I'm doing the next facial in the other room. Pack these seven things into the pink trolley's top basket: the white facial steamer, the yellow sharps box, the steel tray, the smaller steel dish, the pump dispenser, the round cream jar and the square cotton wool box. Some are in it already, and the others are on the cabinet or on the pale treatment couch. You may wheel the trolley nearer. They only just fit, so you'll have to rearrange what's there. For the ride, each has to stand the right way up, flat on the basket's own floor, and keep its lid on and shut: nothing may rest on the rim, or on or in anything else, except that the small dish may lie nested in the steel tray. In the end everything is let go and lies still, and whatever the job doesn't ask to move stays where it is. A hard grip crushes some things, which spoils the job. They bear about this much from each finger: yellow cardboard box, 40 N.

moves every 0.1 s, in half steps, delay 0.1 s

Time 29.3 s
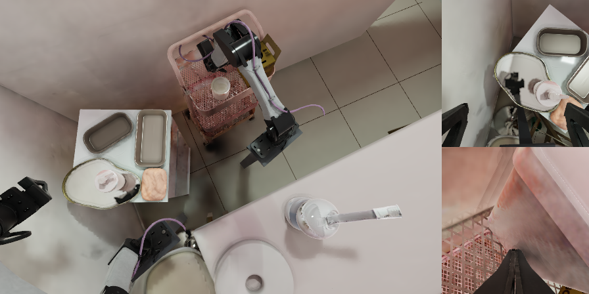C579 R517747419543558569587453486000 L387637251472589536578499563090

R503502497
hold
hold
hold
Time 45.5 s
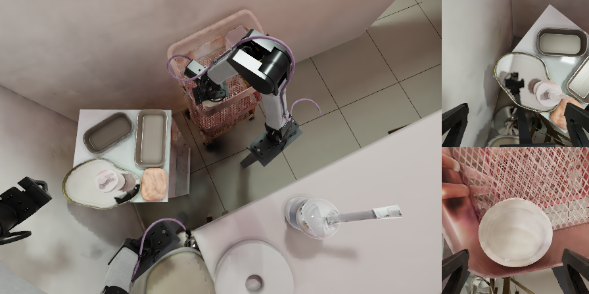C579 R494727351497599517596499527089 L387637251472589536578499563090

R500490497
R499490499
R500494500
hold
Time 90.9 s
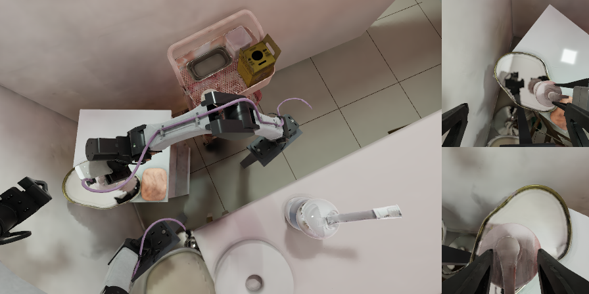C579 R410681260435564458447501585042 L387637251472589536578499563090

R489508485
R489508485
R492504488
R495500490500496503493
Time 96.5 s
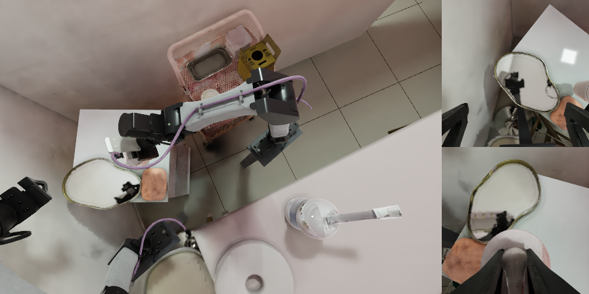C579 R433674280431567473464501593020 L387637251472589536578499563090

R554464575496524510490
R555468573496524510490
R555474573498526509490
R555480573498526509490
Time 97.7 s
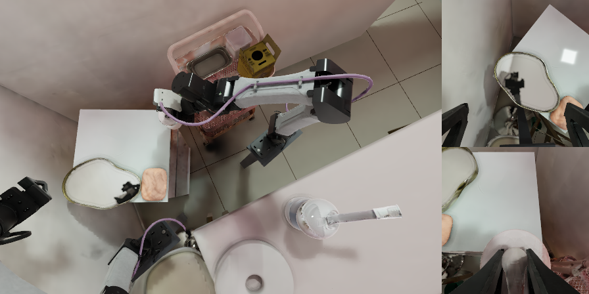C579 R460674315425566500499500600020 L387637251472589536578499563090

R544500565499522507490
R540500560499518507490
R539502561499518507490
R538504563499518507490
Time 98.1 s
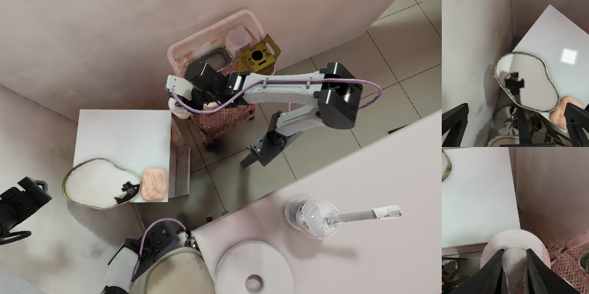C579 R467676326426566509513500599020 L387637251472589536578499563090

R536504556500516506490
R536506559502516507490
R536508559502516507490
R533506556501514508490
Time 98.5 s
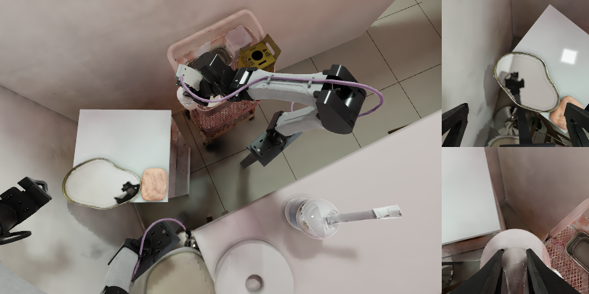C579 R474680336428567518524501597020 L387637251472589536578499563090

R533508559502514507490
R531510562503514508490
R526512558502514507490
R520524558500514506490
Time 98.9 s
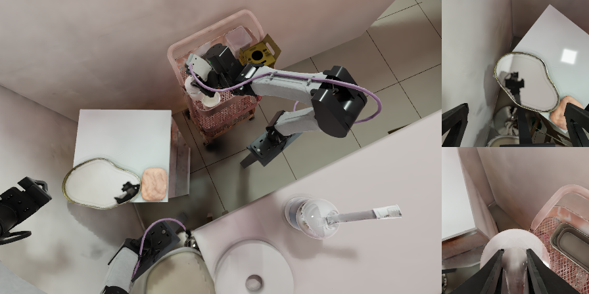C579 R480682347429566527536500593020 L387637251472589536578499563090

R515534561500514506490
R507540562500512506490
R501540562502512504490
R494520540502506507490
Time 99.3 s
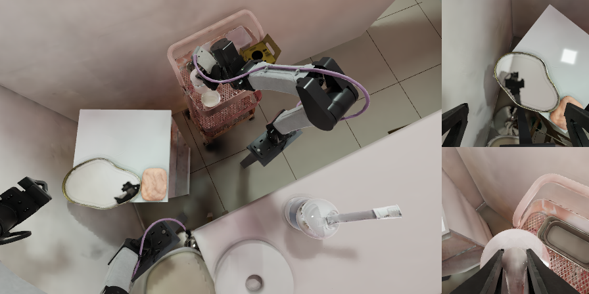C579 R483689358433567533545501589020 L387637251472589536578499563090

R487514536503504508490
R484508536505504510490
R483514541503504508490
R486506531503504508490
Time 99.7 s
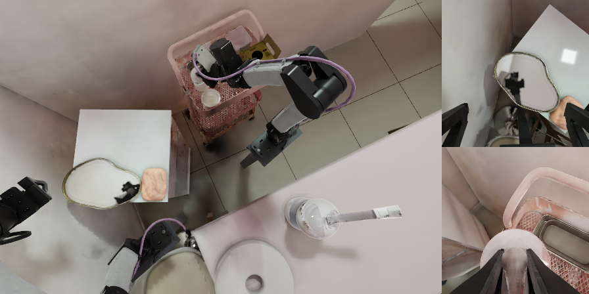C579 R483695362434567535548501588020 L387637251472589536578499563090

R483496531505502510490
R481488531506502511490
R482494532503504508490
R486496528502504507490
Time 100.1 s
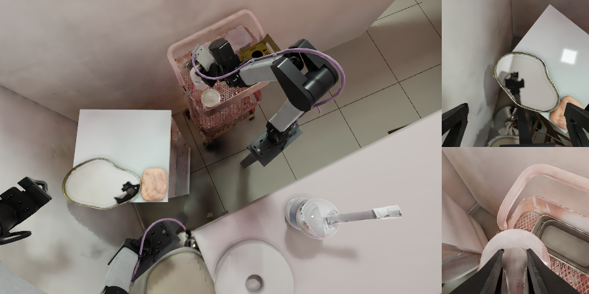C579 R482698365435566536549501587020 L387637251472589536578499563090

R487496526503504505490
R490496526503504505490
R489498528503504505490
R492496525503504505490
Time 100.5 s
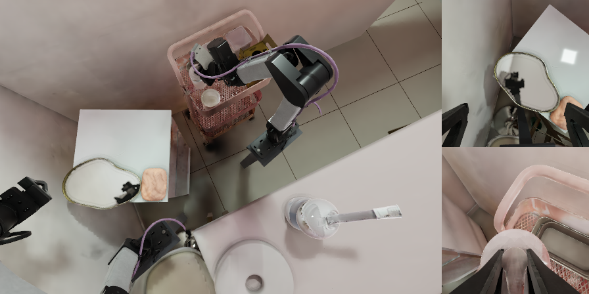C579 R480699367435566537549501587020 L387637251472589536578499563090

R494494522503504505490
R495490517503504505490
R497488516503504505490
R497490516502504504490
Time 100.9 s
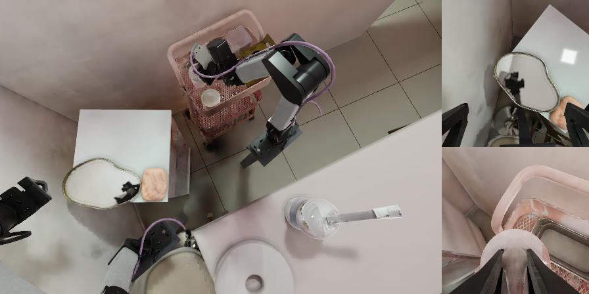C579 R480700369434566537550500587020 L387637251472589536578499563090

R498492514
R498492511
R498494509
R497498503
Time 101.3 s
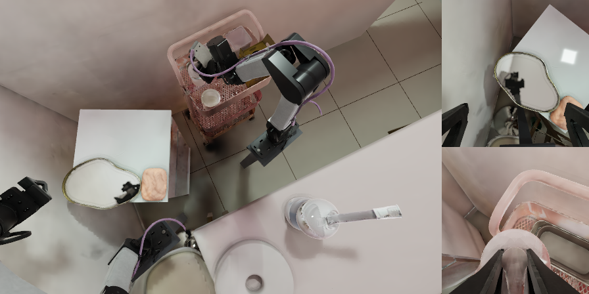C579 R480699370434564539550500586020 L387637251472589536578499563090

hold
hold
hold
hold
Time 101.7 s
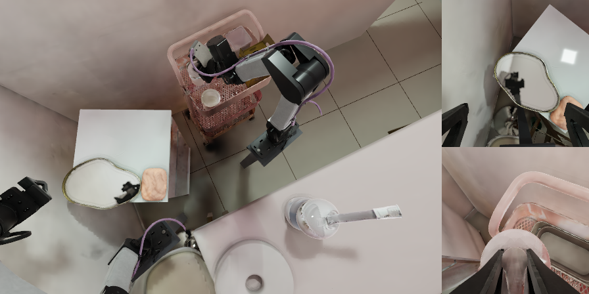C579 R479699370434564539551501586020 L387637251472589536578499563090

R497516500
R493532502
R490546502
R489550501501500499490
R489546501
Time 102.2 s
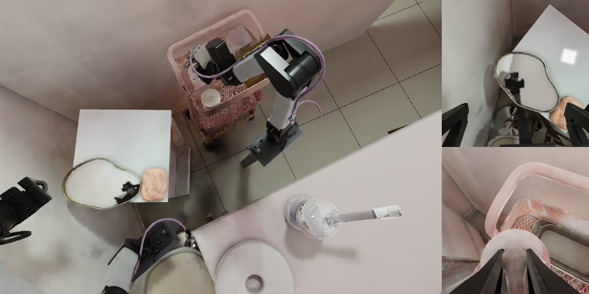C579 R479704371435565538552501586020 L387637251472589536578499563090

R489544501
R490546496
R491548495
R493550493
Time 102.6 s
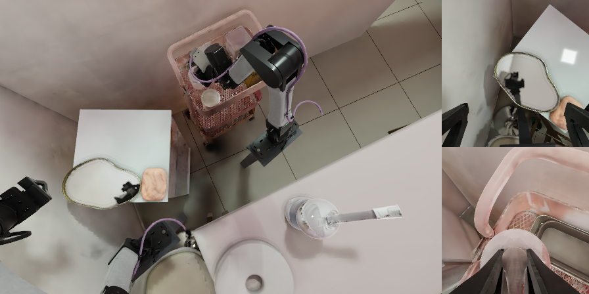C579 R478713373436566539553501585020 L387637251472589536578499563090

R494552492
R494548492
R494540492
R494522492
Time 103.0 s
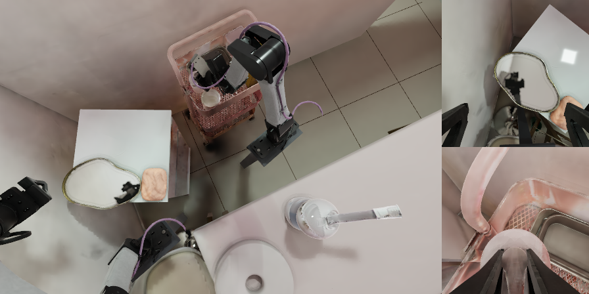C579 R478722372436566539553501585020 L387637251472589536578499563090

R494516495
R494514495
R495520493
R498518490
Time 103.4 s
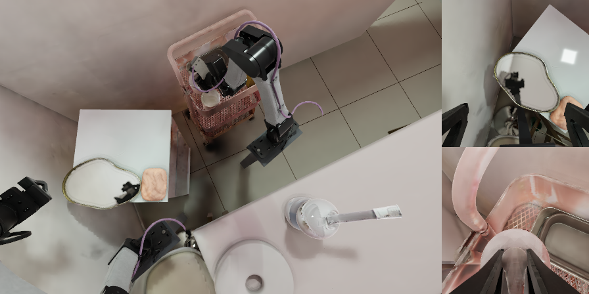C579 R477725373435565540553500585020 L387637251472589536578499563089

R498516490
R497514492
R497512492
R499516489
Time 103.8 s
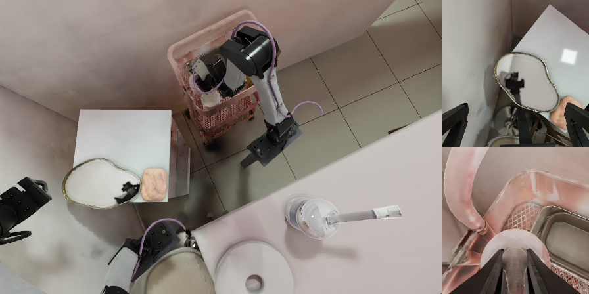C579 R477728373435564540553500585020 L387637251472589536578499563089

R501518487
R501516487
R501514487
R502514486
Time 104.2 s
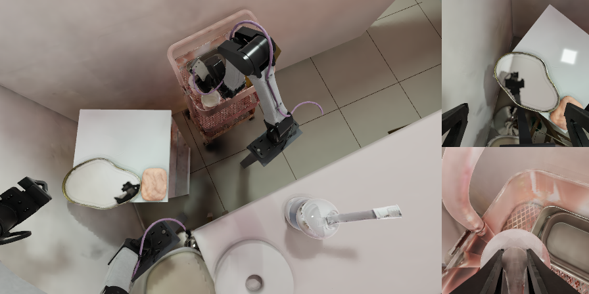C579 R477729373434563541553500585020 L387637251472589536578499563089

R502514486
R502514486
R502514486
R503514487
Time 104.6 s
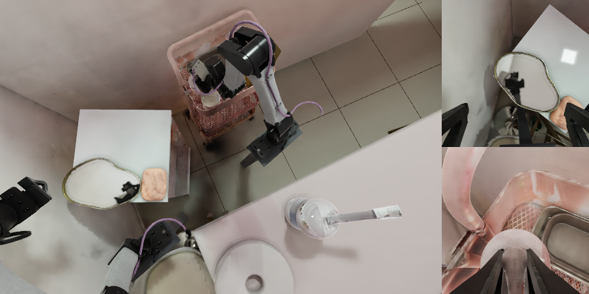C579 R476729373434563541552500585020 L387637251472589536578499563089

R506514487497500495490
R508514488497500495490
R508512488497500495490
R509512490496500496490
